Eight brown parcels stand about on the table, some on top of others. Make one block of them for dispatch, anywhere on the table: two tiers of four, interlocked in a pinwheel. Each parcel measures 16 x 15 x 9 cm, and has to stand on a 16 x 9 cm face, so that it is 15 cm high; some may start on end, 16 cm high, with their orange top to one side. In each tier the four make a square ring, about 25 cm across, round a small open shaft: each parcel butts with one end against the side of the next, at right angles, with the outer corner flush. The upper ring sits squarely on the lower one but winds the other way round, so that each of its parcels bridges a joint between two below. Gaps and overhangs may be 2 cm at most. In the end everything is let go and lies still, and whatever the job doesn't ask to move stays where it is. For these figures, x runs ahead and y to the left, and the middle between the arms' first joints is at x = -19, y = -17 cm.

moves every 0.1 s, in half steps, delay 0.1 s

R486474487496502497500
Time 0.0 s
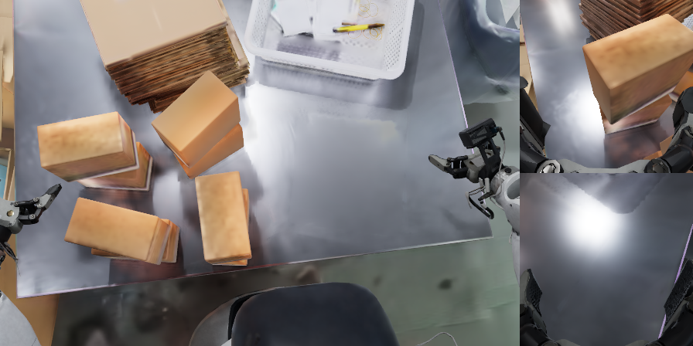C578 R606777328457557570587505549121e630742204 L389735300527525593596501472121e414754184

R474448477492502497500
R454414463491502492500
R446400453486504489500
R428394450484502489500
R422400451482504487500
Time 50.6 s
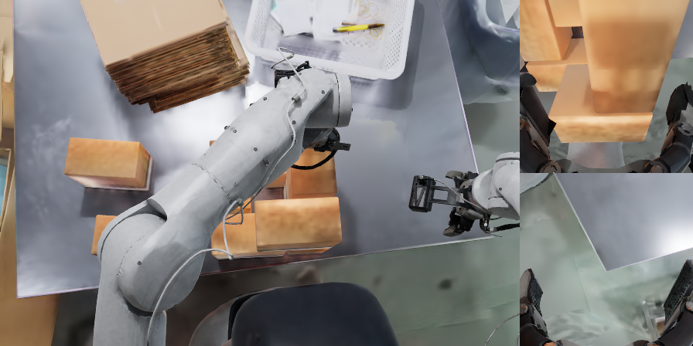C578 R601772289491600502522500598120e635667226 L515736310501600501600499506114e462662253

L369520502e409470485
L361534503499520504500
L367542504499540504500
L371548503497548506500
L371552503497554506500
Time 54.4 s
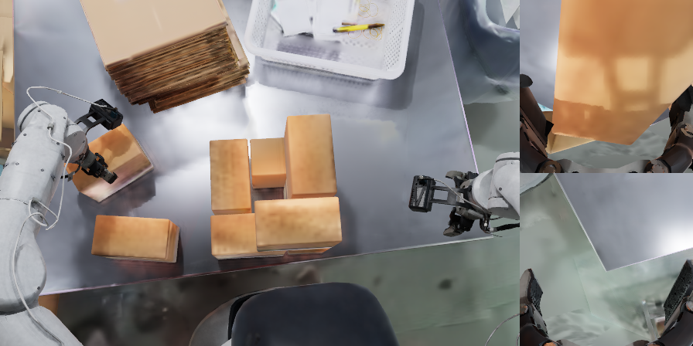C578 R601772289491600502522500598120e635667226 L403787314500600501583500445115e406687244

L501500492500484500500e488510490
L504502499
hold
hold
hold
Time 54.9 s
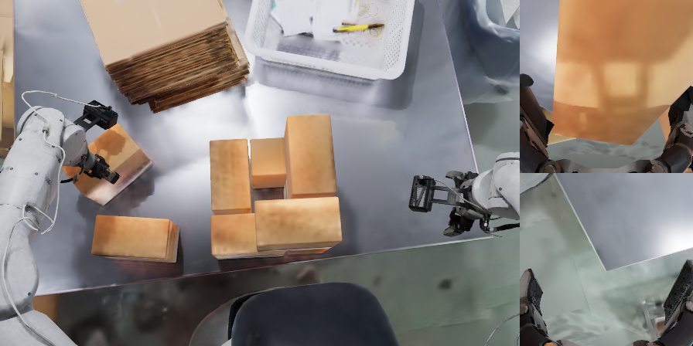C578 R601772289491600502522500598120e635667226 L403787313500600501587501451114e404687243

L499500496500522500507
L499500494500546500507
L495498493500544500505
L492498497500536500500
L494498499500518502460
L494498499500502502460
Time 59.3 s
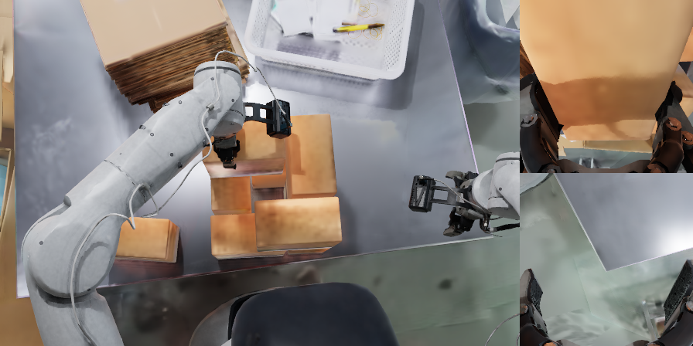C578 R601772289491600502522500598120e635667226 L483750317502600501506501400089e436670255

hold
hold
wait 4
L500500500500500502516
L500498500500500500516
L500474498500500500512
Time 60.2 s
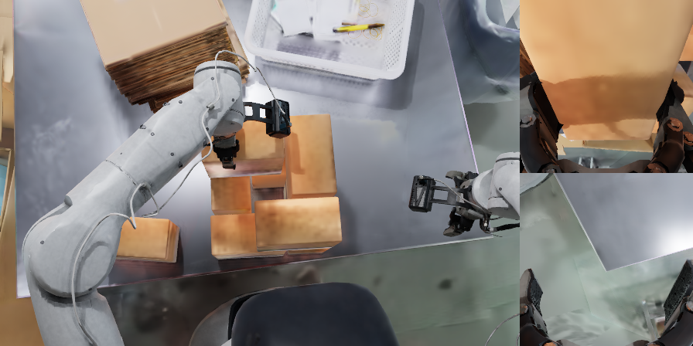C578 R601772289491600502522500598120e635667226 L483750317502600501506501400101e435668255

L497450495
L482440487
L466444477500502500500
L438462450500506502517e439454454
L417476430500506502517e414456437
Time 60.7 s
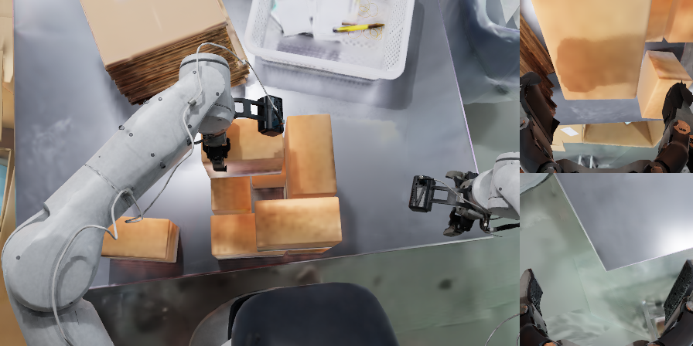C578 R601772289491600502522500598120e635667226 L477737312503600501504501400110e427663248

L399494416500506502510
L402506413500508502500
L415544411498508502500
L425576411498508502500
L435602411496508501500
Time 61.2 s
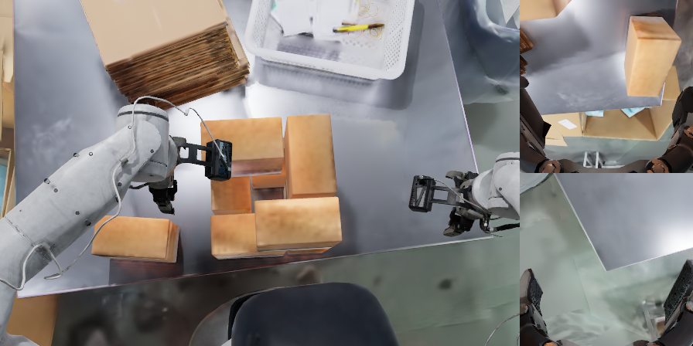C578 R601772289491600502522500598120e635667226 L453743292500600502498502400120e405662232

L443610414496508499500
L452610420494506499500
L457606423494504499500
L468584439
L477566449
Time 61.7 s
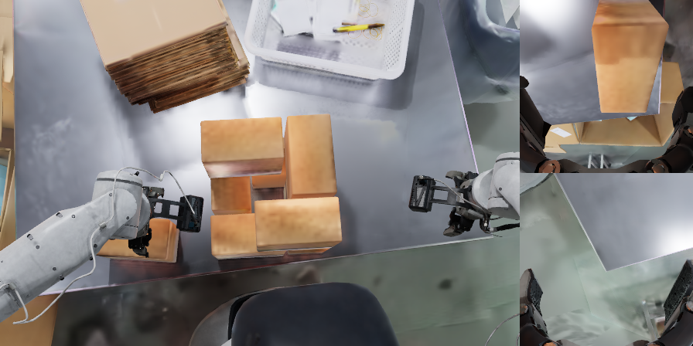C578 R601772289491600502522500598120e635667226 L440768275500600501493502400120e391675221

L491534472e486528485
L499514484
L503502496
L501502496
L501502496
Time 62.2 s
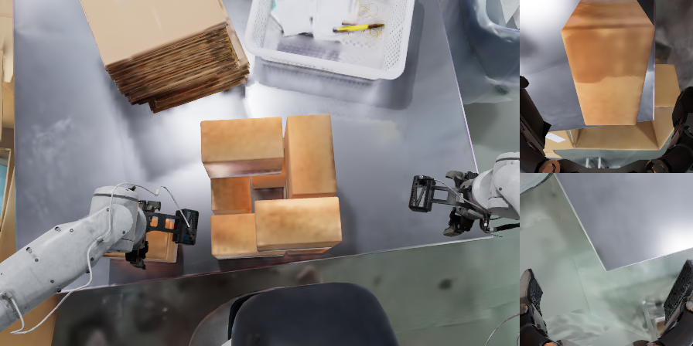C578 R601772289491600502522500598120e635667226 L439772272501600500493501400120e388680219

L501502496
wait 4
L500522500
L500544500
L500560498500500500495
L498568498498500502495
L499554496498500502488
L496536497498498500491
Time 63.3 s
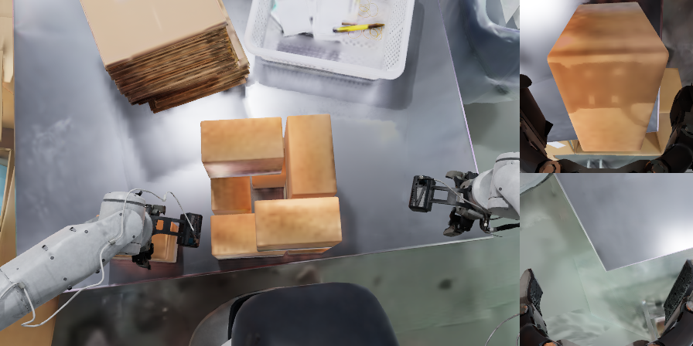C578 R601772289491600502522500598120e635667226 L439785272500600501492501400112e389684222

L498516498498498500460
L498506500500500500460
L498502502500500500472
L498502502500500500476
L498486500500500500478
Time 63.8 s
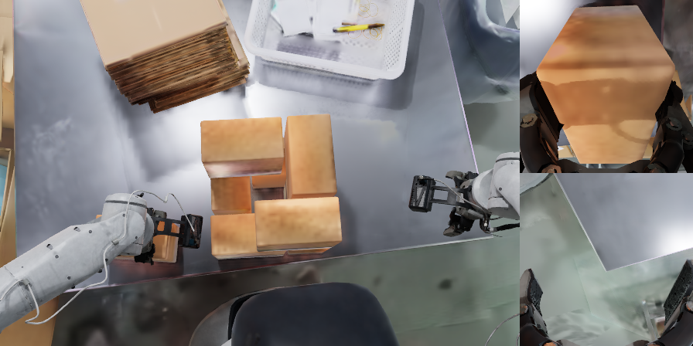C578 R601772289491600502522500598120e635667226 L439787272501600500493500400089e389685223

L498470500500500500478
L499432504502500500479
L499406508
L499406514
L499420514
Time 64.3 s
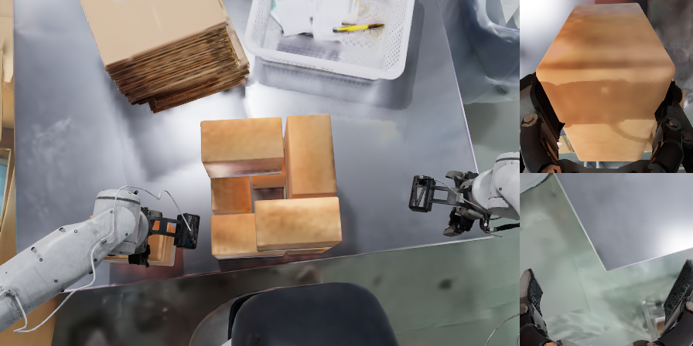C578 R601772289491600502522500598120e635667226 L439772270501600499493499400088e388681219

L500454510
L500482510
L499496506
L499496506
L499496506
L499496504
L499496504
L499498504
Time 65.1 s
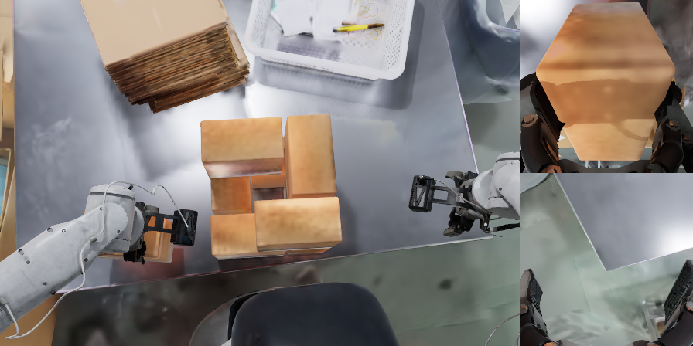C578 R601772289491600502522500598120e635667226 L439767271501600500493500400088e388677217

hold
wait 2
L514478511500484500490
L529456522500468502490
L537440533502454502490
L540434536504444503490
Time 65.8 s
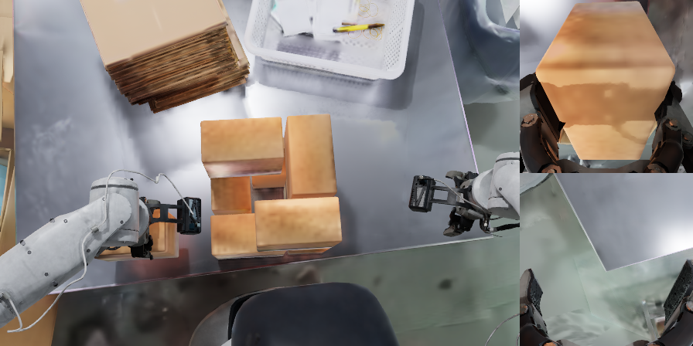C578 R601772289491600502522500598120e635667226 L444759275501600499516499401088e392673221

L541436534504440503490
L541440532502438502490
L539444532500436502490
L539444532502438502490e546452525
L542448528502438502490e549450523
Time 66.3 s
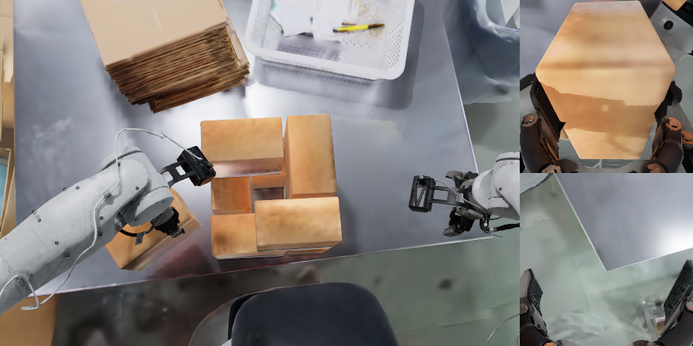C578 R601772289491600502522500598120e635667226 L454746281500600499564500423088e400664228

L542452528502438502490
L551472530500436502490
L565486532500436502490
L575504532500438502490
L580514531498438500490
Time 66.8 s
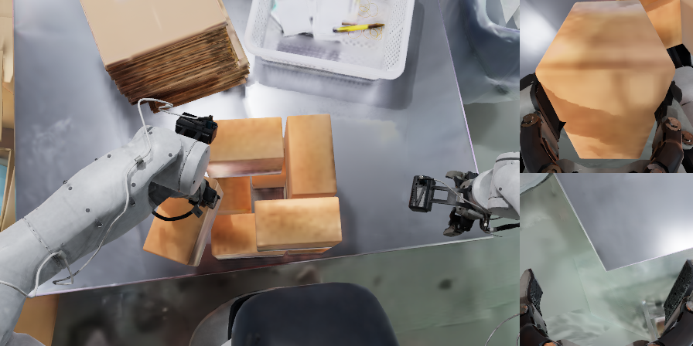C578 R601772289491600502522500598120e635667226 L470738289498600499598502480088e414657238

L572534528498454500490e564508548
L565552524498468500490e559516545
L532556512498484502490
L508554501
L498530498
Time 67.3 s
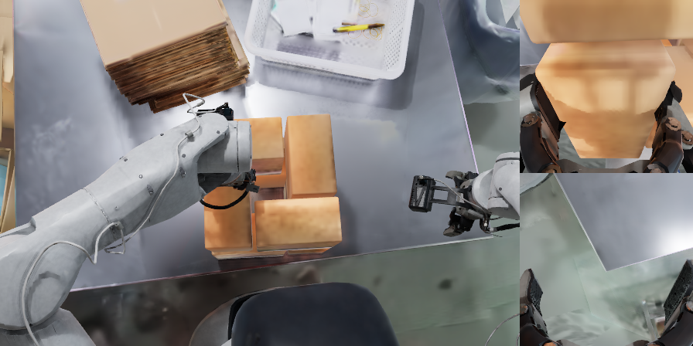C578 R601772289491600502522500598120e635667226 L482748294499600499600501505088e425660247

L499512496e506498501
L499504496e506492499
L499504496
L498504498
L498504498
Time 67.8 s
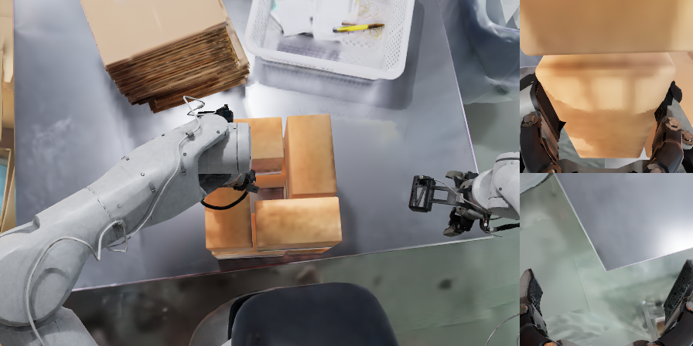C578 R601772289491600502522500598120e635667226 L482749294499600498600501505088e426661248

L498504498
hold
L500502498500498500517
L500500498500498500517
L500480498500500500513
L498460500e518456481
L487444504504502501500e512444468
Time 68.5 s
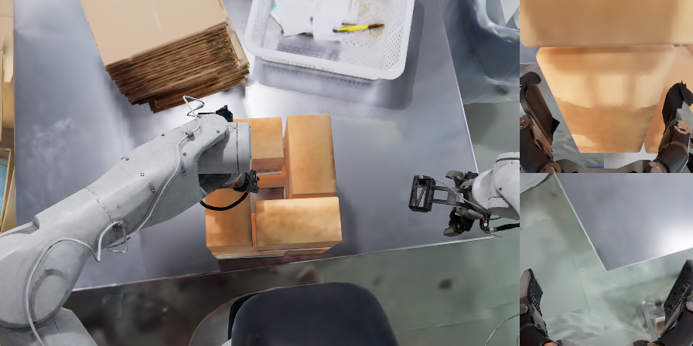C578 R601772289491600502522500598120e635667226 L483746292500600496600500505104e425658246

L472436509508502503500
L449454501510504500516
L427474497512508500516
L412482490512510500510
L411482488513514498500
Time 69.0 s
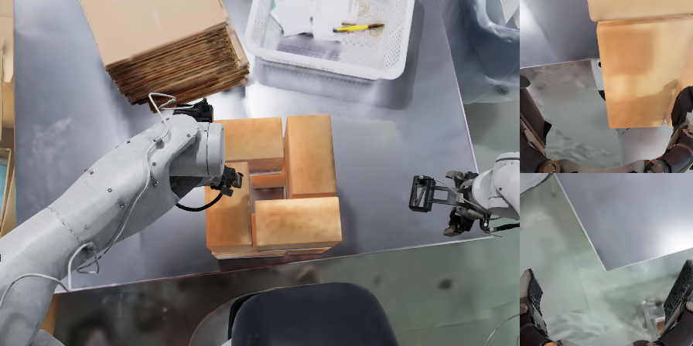C578 R601772289491600502522500598120e635667226 L471737293499600504600501499119e420650237

L425484488511510498500
L443488489506506499500
L470494495
L490498498
hold
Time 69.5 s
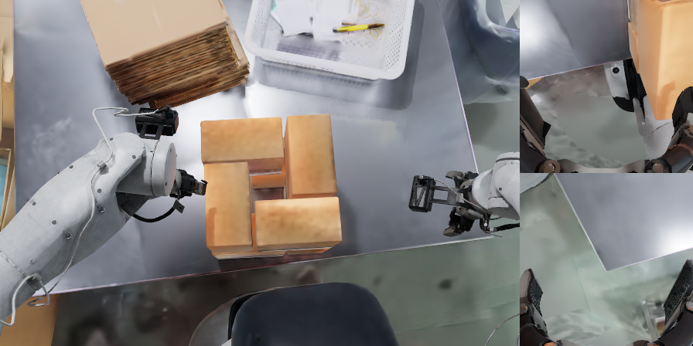C578 R601772289491600502522500598120e635667226 L457734291501599510600500492120e409650226

hold
hold
hold
hold
hold
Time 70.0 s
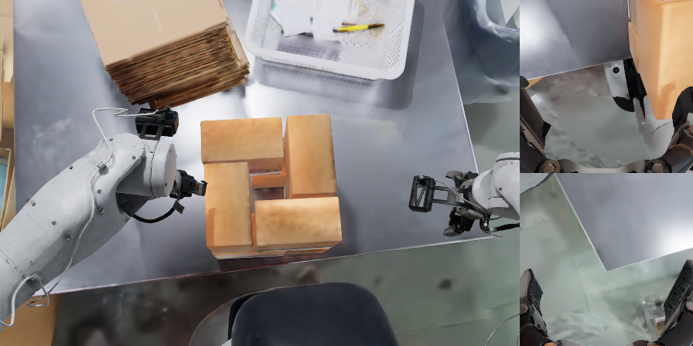C578 R601772289491600502522500598120e635667226 L457734291501599510600500492120e409650226

hold
hold
hold
hold
hold
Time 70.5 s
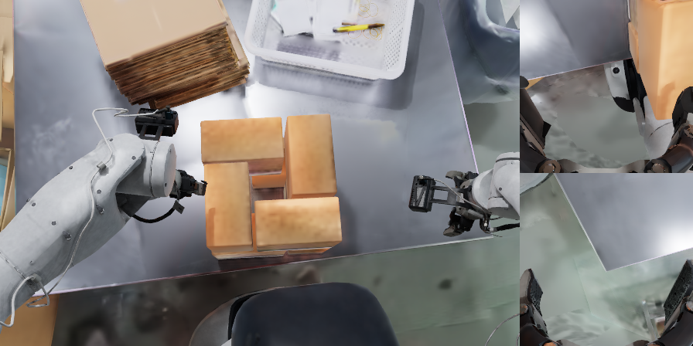C578 R601772289491600502522500598120e635667226 L456734291501599510600500492120e409650226

hold
hold
hold
hold
hold
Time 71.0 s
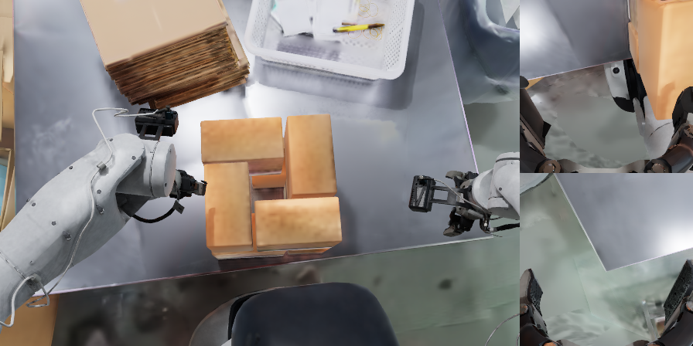C578 R601772289491600502522500598120e635667226 L456734291501599510600500492120e409650226

done
